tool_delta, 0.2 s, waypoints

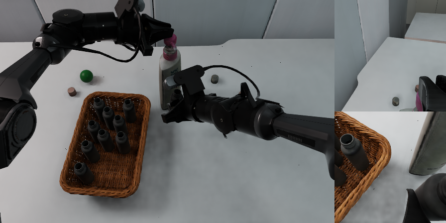R 19 573 396, -43 69 58, 86 11 50, 30. L -3 420 501, 90 28 32, 34 0 -94, 9. Camera 696, -1 84 55, 100 1 0

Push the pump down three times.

R516509488509494497488 L500500500500500500499
